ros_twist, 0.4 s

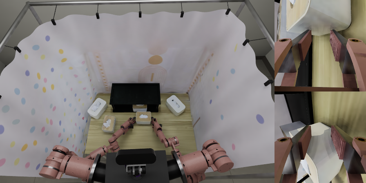R 396 -150 49, 78 19 -60, -62 4 -79, 33. L 407 15 41, 65 -52 -55, -63 3 -78, 31. Camera -85 -11 1402, 50 -1 -86, -4 -100 -1

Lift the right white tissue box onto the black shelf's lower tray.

right_twist: {linear: {x: -0.003, y: -0.001, z: 0.052}, angular: {x: 0.00, y: 0.00, z: 0.00}}
right_gripper: {position: 0.031}
left_twist: {linear: {x: -0.002, y: 0.000, z: 0.049}, angular: {x: 0.00, y: 0.00, z: 0.00}}
left_gripper: {position: 0.031}
